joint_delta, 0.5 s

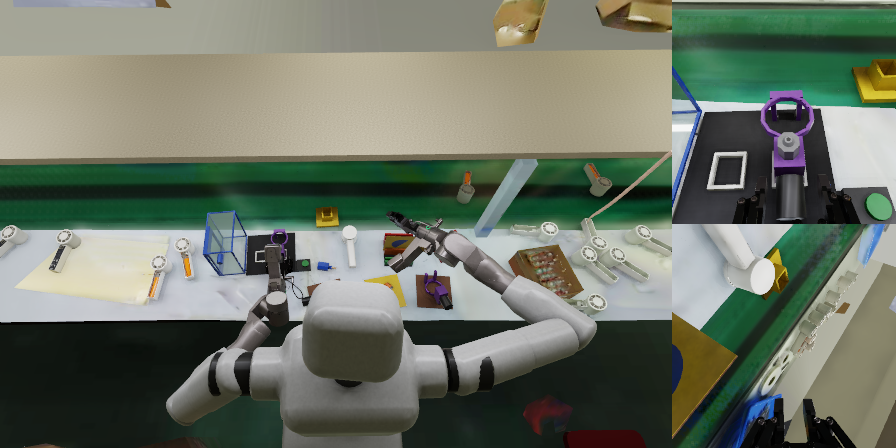R joints 61 72 -77 -113 -35 -3 21, 510 -162 205, 71 51 -49, 16 55 82, 18. L joints 9 35 32 -119 -46 23 50, 437 214 54, 86 5 -51, 6 -100 1, 48. Camera -139 25 1234, 52 -1 -85, -1 -100 0

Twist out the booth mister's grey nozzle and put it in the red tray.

R500500500500500500500499 L473488501540499497481499
